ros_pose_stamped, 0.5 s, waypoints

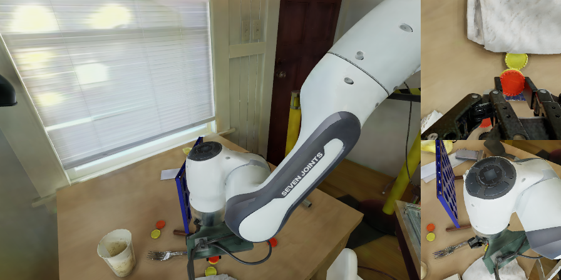R 612 219 54, 2 -2 -100, 82 58 1, 30. Camera 429 522 601, 42 -78 -47, -89 -45 -7
pose: {position: {x: 0.6119, y: 0.2189, z: 0.0541}, orientation: {x: 0.459, y: 0.888, z: -0.002, w: 0.012}}
gripper: {position: 0.0303}

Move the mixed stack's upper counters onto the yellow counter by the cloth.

pose: {position: {x: 0.6190, y: 0.2298, z: 0.0320}, orientation: {x: 0.478, y: 0.878, z: 0.002, w: -0.002}}
gripper: {position: 0.0000}
